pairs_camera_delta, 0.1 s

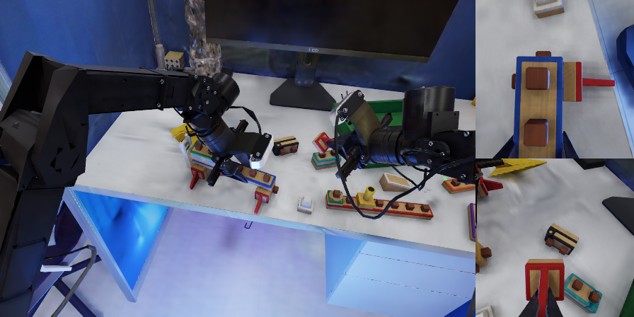R 190 -30 592, -53 -10 84, 67 -65 35, 5. L 19 32 652, 51 65 57, -41 76 -50, 31. Camera 536, 3 -71 -71

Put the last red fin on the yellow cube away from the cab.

R: position x=-17 y=+6 z=+1 rotation rx=-2.7 ry=-4.0 rz=-9.6 grip=-5 | L: position x=+1 y=-11 z=-3 rotation rx=+7.9 ry=+7.8 rz=+2.4 grip=-31
